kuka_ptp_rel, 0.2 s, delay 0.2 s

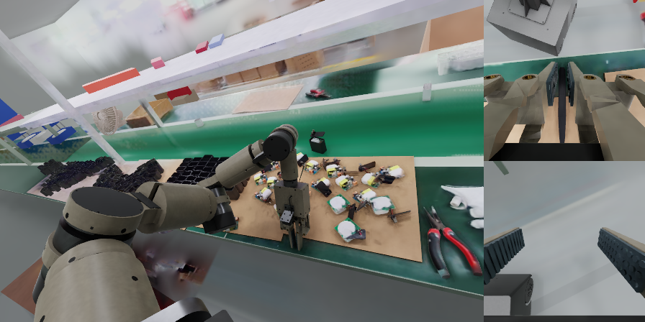R joints 118 -88 68 84 -11 -60 -155, 459 -435 -203, 42 -3 -90, 1 -100 4, 76. L joints -152 -69 131 -98 -63 118 106, 446 380 15, -40 -14 -91, -35 94 0, 11. Base. Head 55 50. Camera 286 38 619, 30 76 -57, 72 -57 -39

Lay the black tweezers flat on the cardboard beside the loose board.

L: PTP_REL {A1 -0.24, A2 0.00, A3 -0.06, A4 -0.24, A5 -0.37, A6 0.38, A7 -0.31}
L: GRIP(0.0)
